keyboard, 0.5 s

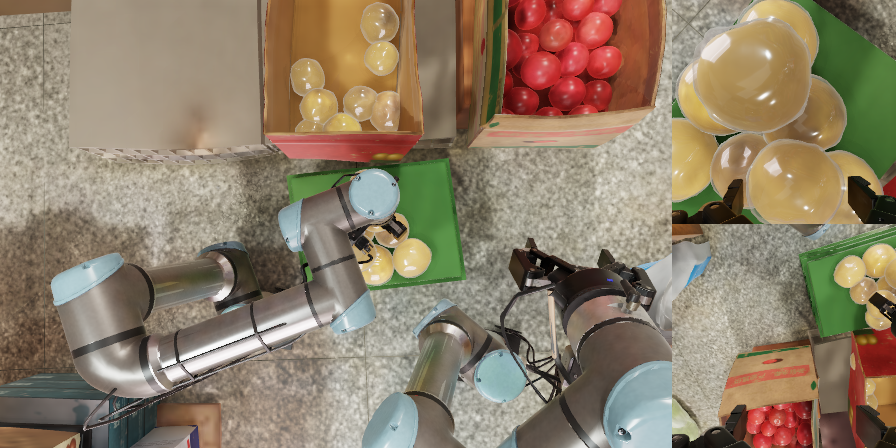R 235 691 12, 8 89 45, -99 1 16, 87. L -11 1088 98, -1 100 0, -71 0 70, 85. Camera 1205, -9 99 7, 100 9 0

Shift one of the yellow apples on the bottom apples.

L> f6 s1 x39
